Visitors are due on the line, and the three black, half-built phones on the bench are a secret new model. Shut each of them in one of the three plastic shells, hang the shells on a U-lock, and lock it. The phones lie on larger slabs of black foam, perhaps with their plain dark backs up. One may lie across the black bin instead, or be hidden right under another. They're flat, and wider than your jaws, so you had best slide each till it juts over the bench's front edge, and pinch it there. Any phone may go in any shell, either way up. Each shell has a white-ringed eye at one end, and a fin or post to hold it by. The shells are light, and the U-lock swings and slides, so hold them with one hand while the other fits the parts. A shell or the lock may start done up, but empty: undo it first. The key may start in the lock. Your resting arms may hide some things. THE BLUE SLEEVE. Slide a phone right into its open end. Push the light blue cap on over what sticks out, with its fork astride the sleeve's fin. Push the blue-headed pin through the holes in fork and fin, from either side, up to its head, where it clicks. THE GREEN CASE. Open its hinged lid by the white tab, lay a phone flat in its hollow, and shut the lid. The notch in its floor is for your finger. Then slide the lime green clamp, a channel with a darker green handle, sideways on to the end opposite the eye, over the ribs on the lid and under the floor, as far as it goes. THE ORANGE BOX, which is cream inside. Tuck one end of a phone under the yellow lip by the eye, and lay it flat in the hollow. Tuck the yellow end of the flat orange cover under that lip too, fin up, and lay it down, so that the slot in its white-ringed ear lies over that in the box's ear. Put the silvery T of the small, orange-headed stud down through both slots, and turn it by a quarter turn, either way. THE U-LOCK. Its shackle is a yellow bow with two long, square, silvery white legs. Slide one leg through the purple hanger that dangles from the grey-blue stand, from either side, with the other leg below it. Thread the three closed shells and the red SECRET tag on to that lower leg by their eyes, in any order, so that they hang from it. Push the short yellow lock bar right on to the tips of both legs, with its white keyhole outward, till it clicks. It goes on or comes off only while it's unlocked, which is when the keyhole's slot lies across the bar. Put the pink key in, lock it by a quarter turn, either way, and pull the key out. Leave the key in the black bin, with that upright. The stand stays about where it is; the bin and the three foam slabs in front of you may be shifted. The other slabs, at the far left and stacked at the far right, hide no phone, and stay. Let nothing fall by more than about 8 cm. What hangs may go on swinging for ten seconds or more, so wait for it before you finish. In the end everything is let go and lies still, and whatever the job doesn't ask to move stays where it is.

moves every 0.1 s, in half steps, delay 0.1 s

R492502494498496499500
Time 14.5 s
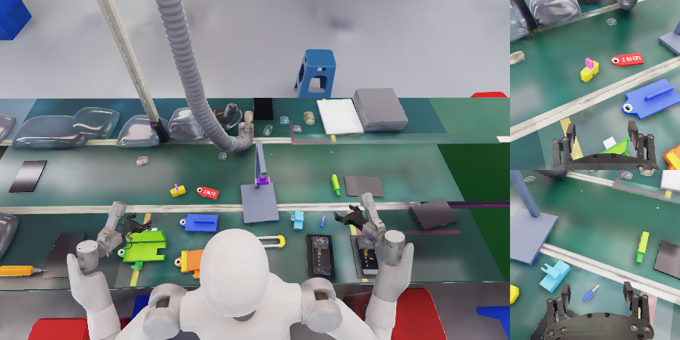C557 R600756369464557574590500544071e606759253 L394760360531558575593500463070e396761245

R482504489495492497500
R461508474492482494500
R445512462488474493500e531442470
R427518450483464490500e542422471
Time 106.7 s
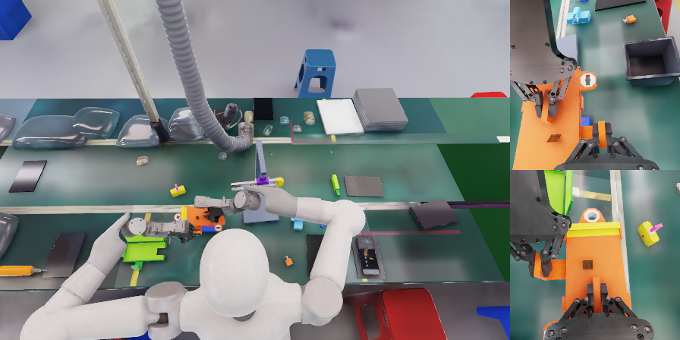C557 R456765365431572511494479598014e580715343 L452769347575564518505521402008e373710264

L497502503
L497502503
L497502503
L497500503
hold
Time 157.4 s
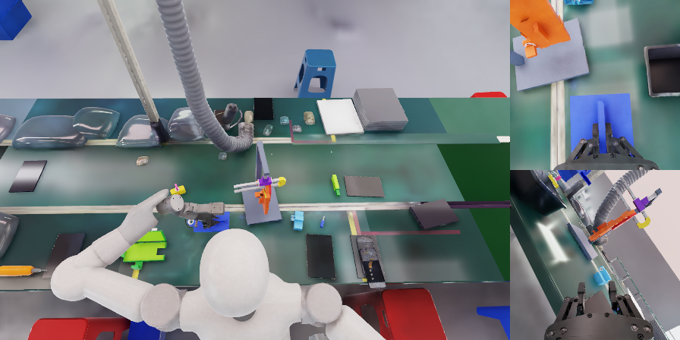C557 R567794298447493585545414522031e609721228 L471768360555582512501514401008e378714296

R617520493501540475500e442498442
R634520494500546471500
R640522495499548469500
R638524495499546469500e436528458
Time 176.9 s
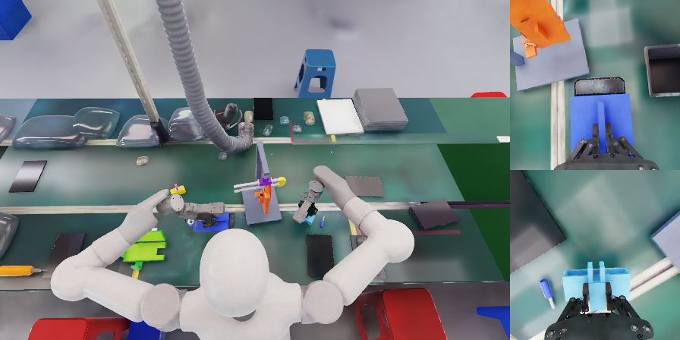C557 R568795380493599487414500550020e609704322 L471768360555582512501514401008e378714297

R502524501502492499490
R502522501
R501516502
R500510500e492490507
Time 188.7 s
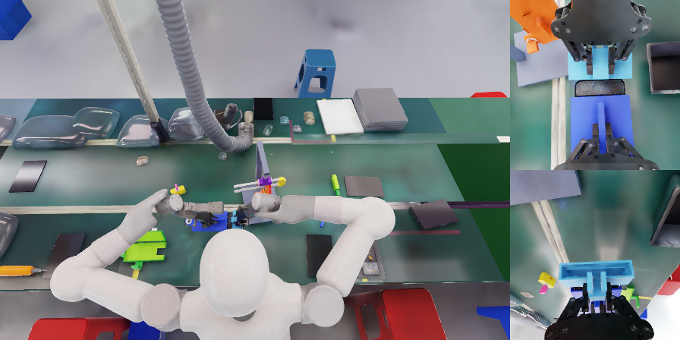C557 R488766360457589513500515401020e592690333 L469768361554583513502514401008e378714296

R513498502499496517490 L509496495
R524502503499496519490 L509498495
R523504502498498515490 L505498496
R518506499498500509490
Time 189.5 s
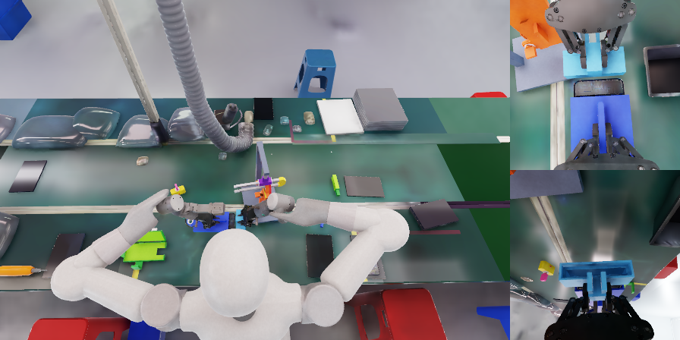C557 R492766361444582511503515401020e603695326 L471768360555582512501514401008e378714296

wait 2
R499500496498500509490
R494500495499500519490
R494504493500500521490
R491506492500500521490
R488504495500500513490
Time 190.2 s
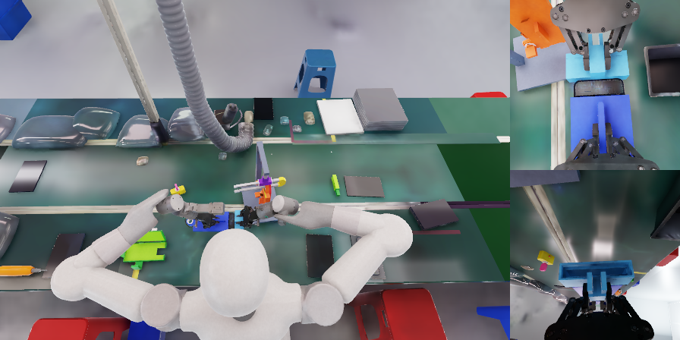C557 R491766360435576510502515401020e606698324 L471768360555582512501514401008e378714296

R484502496
R486496496500500500490 L503500497
R488490493499498498490 L505500496
R490488493499498498490 L507498496
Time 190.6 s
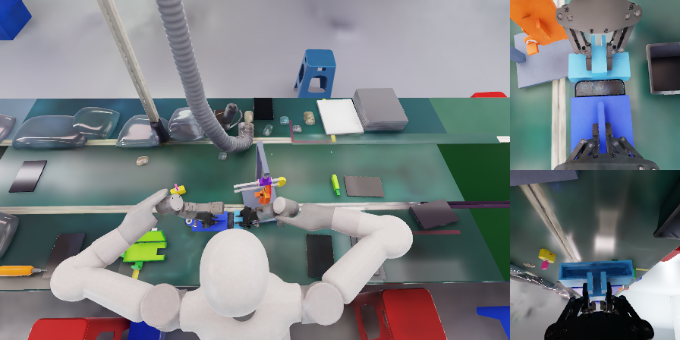C557 R490767361433573511500514401020e606700324 L469768361555583513502514401008e378714296

R490486493499498498490 L507498496
R484488494500498494490 L505500496
R477490494502498491490 L505500496
R476490495502498491490 L505500496
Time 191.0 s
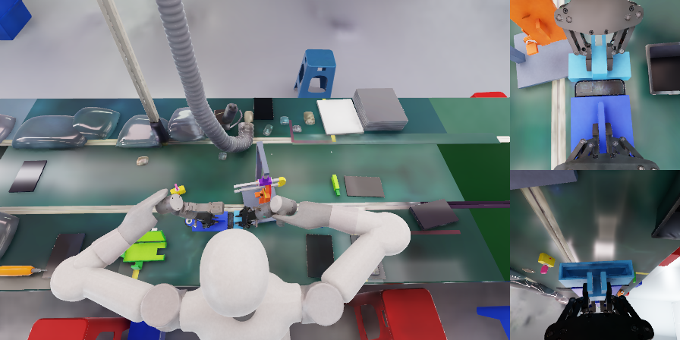C557 R489767360437577511500514401020e604698326 L469768361555583513502514401008e378714296

R476490495502498491490 L509498495
R477488494 L509498495
R481488493 L509498495
R488490495 L509498495
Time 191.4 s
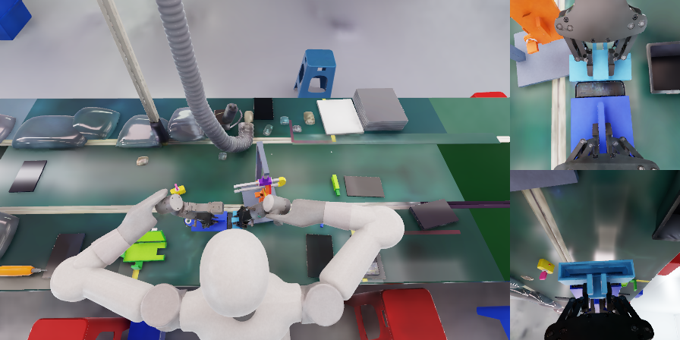C557 R487767360443581511500514401020e600696329 L469768361554583513502514401008e378714296

R488490495 L509498495
R488490495 L509498495
R488490495 L509498495
R488490495 L509498495
R488490495 L509498495
R488490495 L509498495
R488490495 L509498495
R488490495 L509498495
R488490495 L509498495
R488490495 L509498495
R495492497500496508490 L509498495
R500494500502494514490 L509498495
R513498502501496518490 L509498495
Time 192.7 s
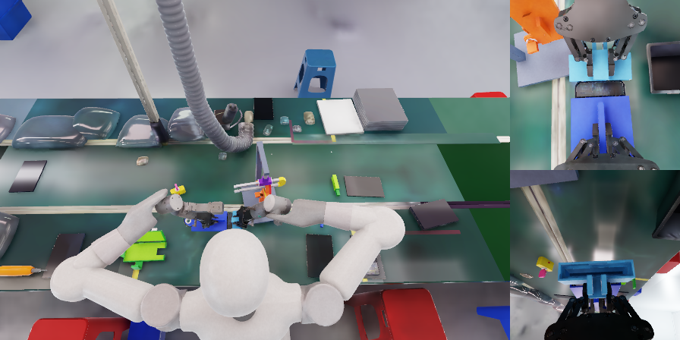C557 R487767360440579511501514401020e601697328 L469768361554583513502514401008e378714296

R524502503499496519490 L509498495
R521504502498498513490 L507500496
R517506501498500509490
R508502500
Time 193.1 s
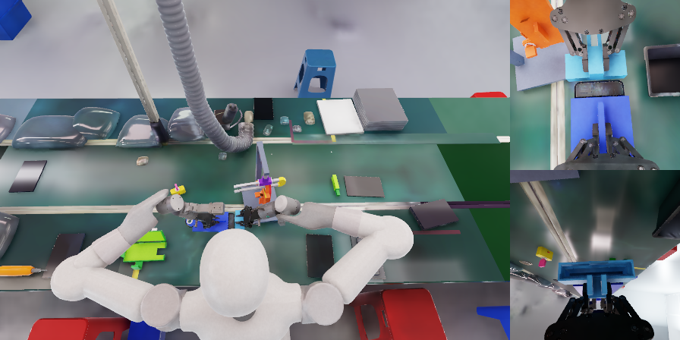C557 R491767361431572509502515401020e607700323 L471768360555582512501514401008e378714296

R506502498
hold
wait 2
R494498495499500504490
R490496495500500508490
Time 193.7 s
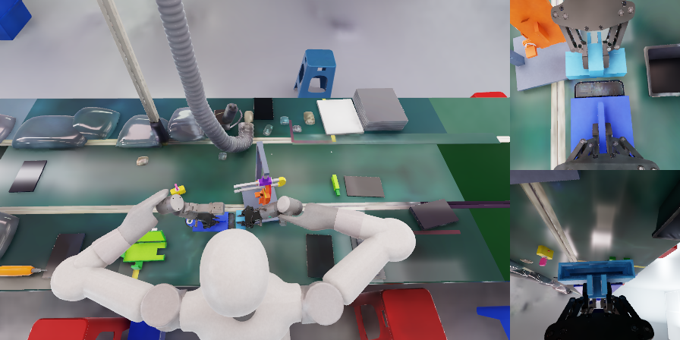C557 R491767361430570509502515401020e609701322 L471768360555582512501514401008e378714296

R486496496500500508490
R484496496500500508490
R483498499
R483496499
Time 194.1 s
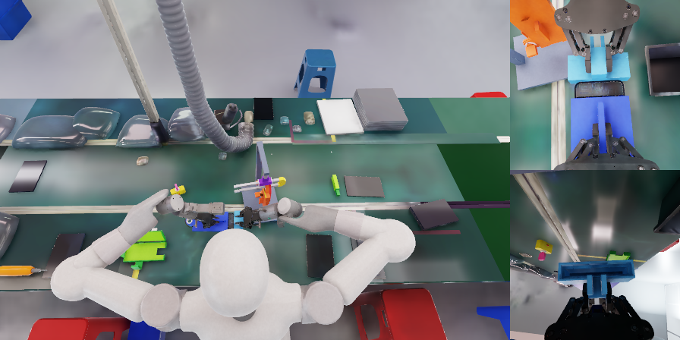C557 R489767360426567509501515401020e609702322 L470768360555583513501515401008e378714296

R485500498500500500490 L503498497
R487504498499500498490 L505498496
R484500496 L505498496
R482496495501498498490 L505498496
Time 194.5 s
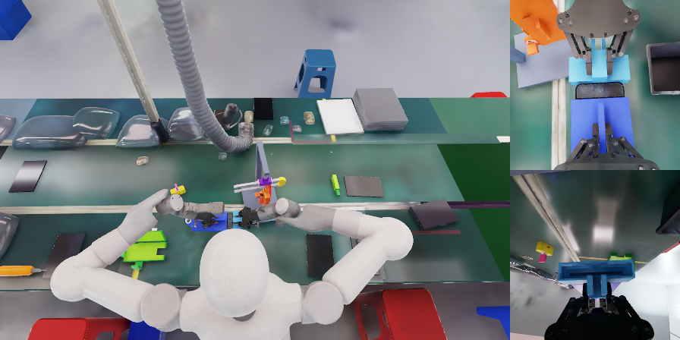C557 R488768361427568510500515401020e608702323 L470768361555583513502515401008e378714296

R480492495 L505498496
R480490495499498498490 L505498496
R482488495 L507498496
R484486494 L507498496
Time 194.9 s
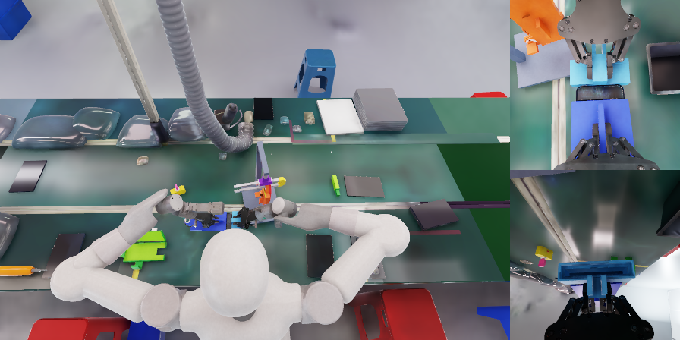C557 R487769361430571510500514401020e606702325 L469768361554583513502515401008e378714296

R486486494 L507498496
R488486495 L507498496
R488488495 L507498496
R488488495 L507498496
R488488495 L507498496
R488490495 L507498496
R488490495 L507498496
R490490495 L507498496
R490490495 L507498496
R490490495 L507498496
R491490496 L507498496
R491490496 L507498496
R490490495 L507498496
R497490497502496508490 L507498496
R502490499503496512490 L507498496
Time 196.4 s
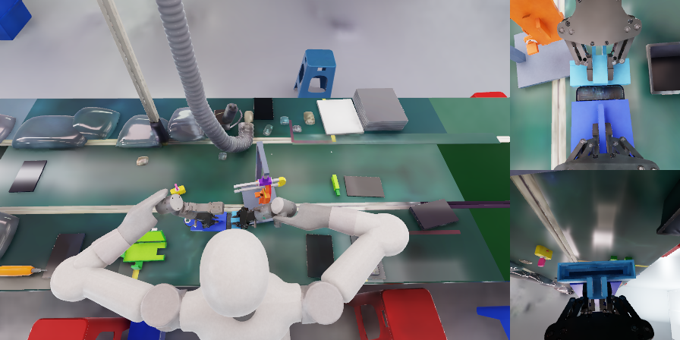C557 R486768361429570509501514401020e606702325 L469768361555583513502515401008e378714296

R513492500501496512490 L507498496
R521494500501496510490 L505498496
R521496502499500504490
R519500501
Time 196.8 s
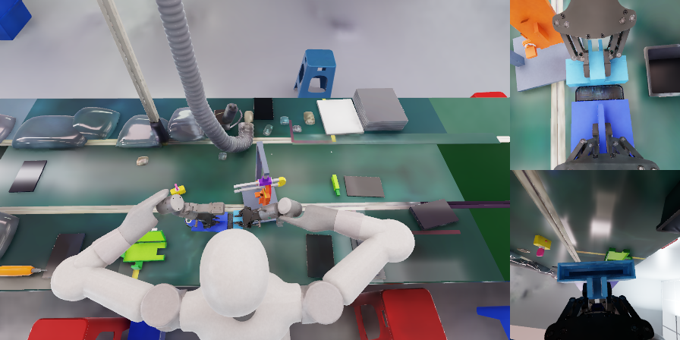C557 R489767361424565508503516401020e609703322 L471768360555582512501514401008e378714297

R508500500
R502498501
R501498502
hold
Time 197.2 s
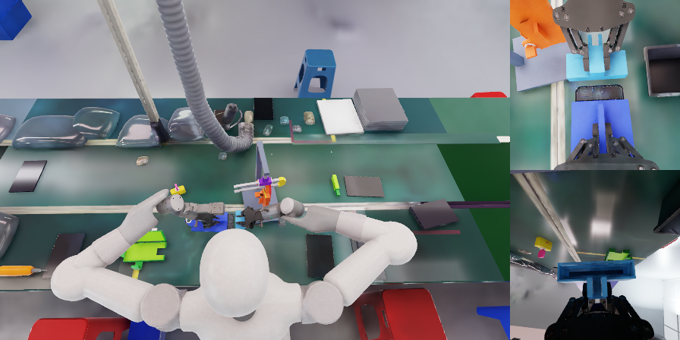C557 R491767360424565508502515401020e611704320 L471768360555582512501514401008e378714297

R496502501500500508490
R492506500501500516490
R492514500497500520490
R489514499498500521490
R487510500500500513490
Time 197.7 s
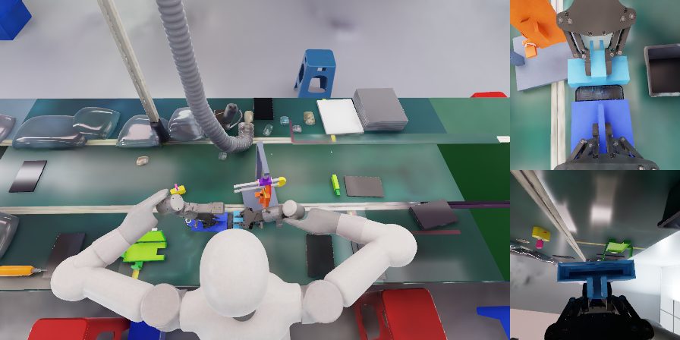C557 R488767360417555507502516401020e611707319 L470768360555582513501514401008e378714296

R485506498 L503500497
R485504500 L503498497
R487506498499500498490 L505498496
R487500498 L507498496
